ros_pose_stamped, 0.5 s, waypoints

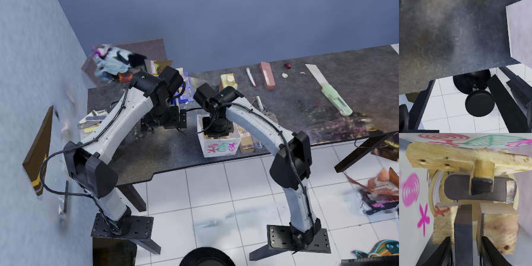R 325 -6 136, 14 3 -99, 17 -98 0, 25. L 288 164 220, 11 -6 -99, 11 -99 7, 98. Camera -142 26 927, 51 3 -86, 7 -100 0
right_pose: {position: {x: 0.3249, y: -0.0055, z: 0.1364}, orientation: {x: -0.994, y: -0.087, z: -0.069, w: 0.008}}
right_gripper: {position: 0.0251}
left_pose: {position: {x: 0.2882, y: 0.1637, z: 0.2199}, orientation: {x: 0.996, y: 0.059, z: 0.053, w: 0.031}}
left_gripper: {position: 0.0978}

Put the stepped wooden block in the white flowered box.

right_pose: {position: {x: 0.3249, y: -0.0333, z: 0.1853}, orientation: {x: -0.993, y: -0.084, z: -0.082, w: 0.030}}
right_gripper: {position: 0.0676}
left_gripper: {position: 0.0982}
